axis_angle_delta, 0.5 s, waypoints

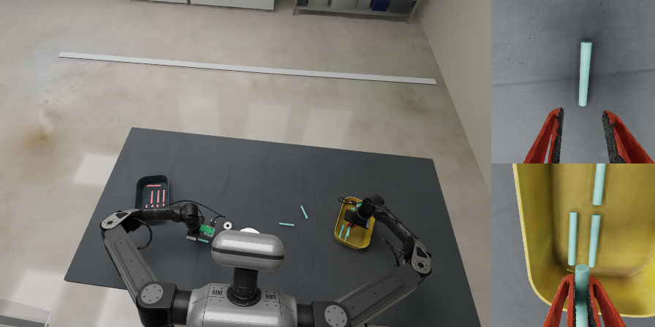R 447 -454 103, 2 6 -100, -32 -95 -6, 9. L 351 238 71, 1 -1 -100, -99 17 -1, 29. Camera -107 -3 1363, 56 4 -83, 9 -100 2

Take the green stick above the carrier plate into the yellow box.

right position: 0.0 -4.6 -8.1; rotation: -0.90 0.23 -0.37 4.2; gripper: 0.0
left position: -0.2 0.2 -0.4; rotation: 0.54 0.60 -0.59 0.3; gripper: 3.0
